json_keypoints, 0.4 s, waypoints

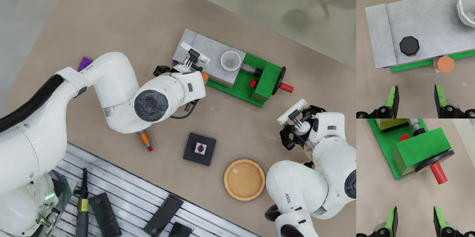R 540 -209 154, 40 38 -83, 89 -37 25, 48. L 508 106 138, 43 -4 -90, -12 -99 -1, 49. Camera 275 16 1325, 10 5 -99, 44 -90 0
{"right": {"points": [492.3, -255.0, 253.9, 509.5, -196.5, 145.1, 570.3, -221.9, 162.4]}, "left": {"points": [456.6, 110.9, 246.7, 504.0, 71.9, 137.9, 512.3, 140.7, 138.9]}}

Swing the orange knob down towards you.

{"right": {"points": [531.9, -260.5, 256.2, 539.4, -201.3, 146.7, 603.4, -214.6, 164.9]}, "left": {"points": [474.9, 55.6, 263.8, 527.5, 23.2, 155.2, 523.6, 93.1, 155.0]}}
